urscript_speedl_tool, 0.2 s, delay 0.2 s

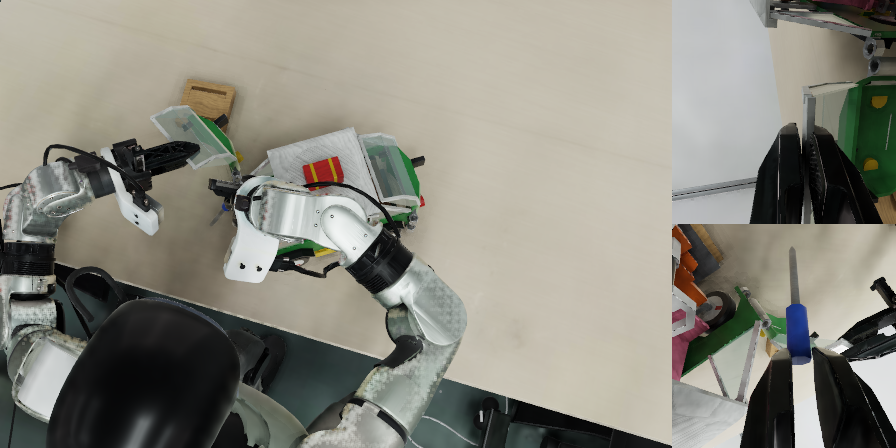R -124 763 278, -44 81 39, -87 -49 2, 12. L -190 787 346, 89 25 39, -20 97 -16, 5. Camera 928, 0 95 30, 100 0 0

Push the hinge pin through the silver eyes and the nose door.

speedl(in_tool([0.000, 0.000, 0.000, 0.00, 0.00, 0.00]), a=5) # right
rq_move(255) # right
speedl(in_tool([0.000, 0.000, 0.000, 0.00, 0.00, 0.00]), a=5) # left
rq_move(255) # left
